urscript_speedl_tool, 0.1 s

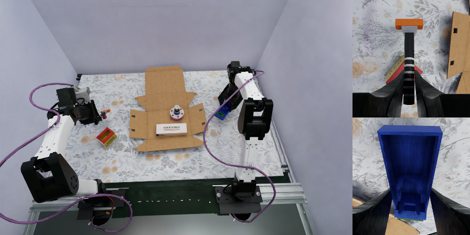R 266 835 584, 11 99 12, 77 -1 -63, 56. L -377 772 472, 13 79 61, 97 -23 10, 15. Camera 913, 0 85 53, 100 1 0

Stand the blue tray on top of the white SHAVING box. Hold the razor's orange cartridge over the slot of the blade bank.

speedl(in_tool([-0.095, -0.022, -0.034, 0.14, -0.04, -1.39]), a=5) # right
rq_move(213) # right
speedl(in_tool([-0.045, 0.040, -0.104, 0.54, -0.58, -0.93]), a=5) # left
rq_move(255) # left
